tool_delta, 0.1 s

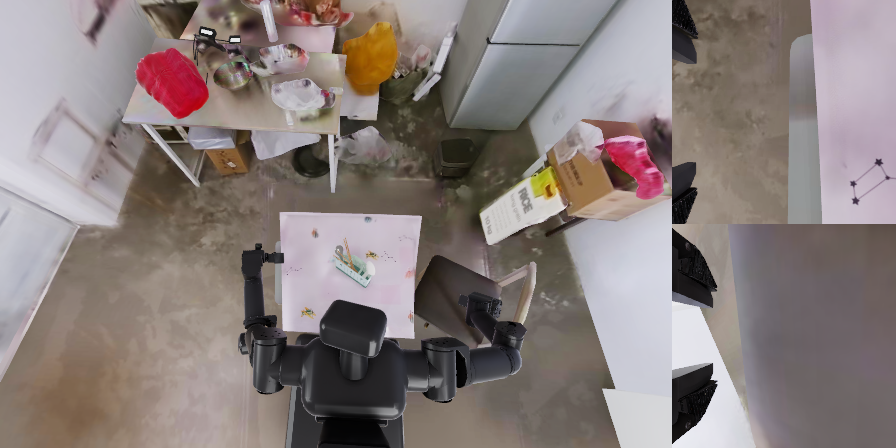R 776 1434 182, 62 79 -1, 35 -26 90, 51. L -413 1362 439, -19 95 25, 2 26 -97, 82. Camera 1889, -1 90 43, 100 1 0

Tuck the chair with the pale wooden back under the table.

R501489535499505501499 L500500500500500500500
